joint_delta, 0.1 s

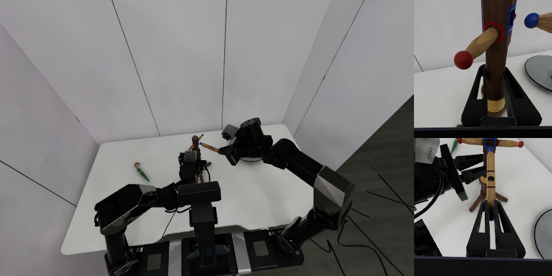R joints 35 90 -92 38 16 -12, 276 -92 275, 48 67 -57, 81 -58 0, 10. L joints -61 109 -52 -56 48 -1, 341 7 208, 98 -22 -2, -22 -98 0, 21. Camera -122 -13 809, 66 -4 -75, -10 -99 -3

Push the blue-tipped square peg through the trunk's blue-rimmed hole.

R501500500500500500490 L492512486500534496479
